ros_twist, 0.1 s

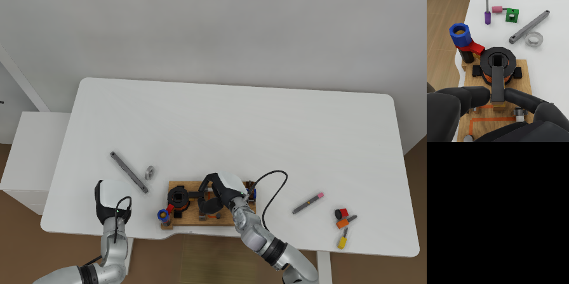R 368 6 118, 5 71 -70, 100 -3 5, 15, tips -11 96 188, -10 127 191, -17 98 120, -37 101 116, -58 103 121. L 332 249 164, 34 38 -86, 94 -18 29, 0, tips -6 98 190, -6 112 194, 5 92 124, 26 97 121, 46 101 126. Camera -3 -30 1193, 45 0 -89, 0 -100 0

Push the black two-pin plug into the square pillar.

right_twist: {linear: {x: 0.005, y: 0.002, z: -0.015}, angular: {x: 0.00, y: 0.00, z: 0.00}}
right_gripper: {position: 0.000}
right_thumb: {thumb_x: 0.000, thumb_y: 0.000, thumb_z: 0.000}
right_index: {index_x: 0.000, index_y: 0.000, index_z: 0.000}
right_middle: {middle_x: 0.000, middle_y: 0.000, middle_z: 0.000}
right_ring: {ring_x: 0.000, ring_y: 0.000, ring_z: 0.000}
right_little: {little_x: 0.000, little_y: 0.000, little_z: 0.000}
left_twist: {linear: {x: 0.000, y: 0.000, z: 0.000}, angular: {x: 0.00, y: 0.00, z: 0.00}}
left_gripper: {position: 0.000}
left_thumb: {thumb_x: 0.000, thumb_y: 0.000, thumb_z: 0.000}
left_index: {index_x: 0.000, index_y: 0.000, index_z: 0.000}
left_middle: {middle_x: 0.000, middle_y: 0.000, middle_z: 0.000}
left_ring: {ring_x: 0.000, ring_y: 0.000, ring_z: 0.000}
left_little: {little_x: 0.000, little_y: 0.000, little_z: 0.000}
